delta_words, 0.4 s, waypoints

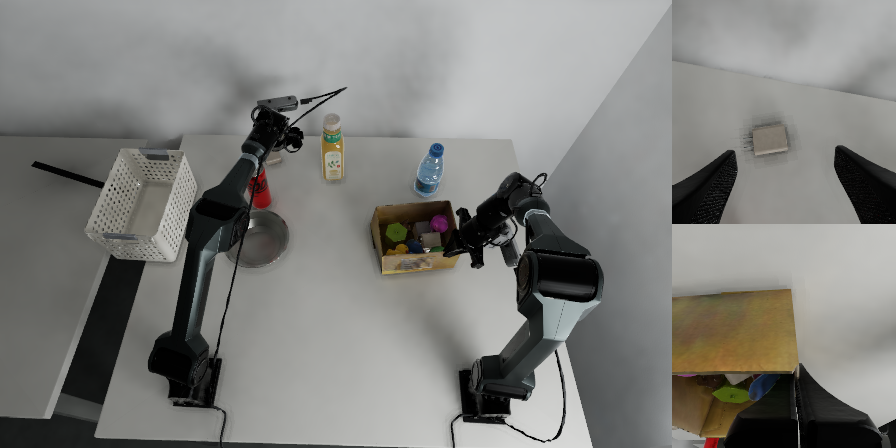R 256 847 441, -43 90 -6, 7 -3 -100, 3. L -167 842 768, -10 83 54, 98 -1 20, 84. Camera 939, -1 85 52, 100 1 0

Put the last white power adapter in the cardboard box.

R right 0 close 3 L left 18 down 15 away 5 tipaway 1 ccw 7 tipleft 1 open 1
